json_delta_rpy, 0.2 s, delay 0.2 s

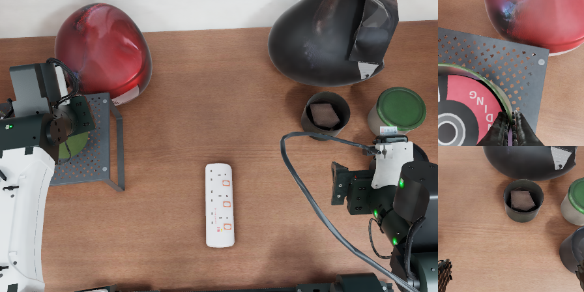R 226 -245 292, 77 0 -64, 1 -100 0, 91. L 380 301 243, 55 14 -83, 26 -97 1, 6. Camera 42 10 909, 36 0 -93, -4 -100 -1

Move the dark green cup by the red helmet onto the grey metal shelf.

{"left": {"position": {"x": 1.5, "y": 1.1, "z": -7.6}, "rotation": {"roll": 0.0, "pitch": -0.1, "yaw": 0.0}, "grip": 0.00}}
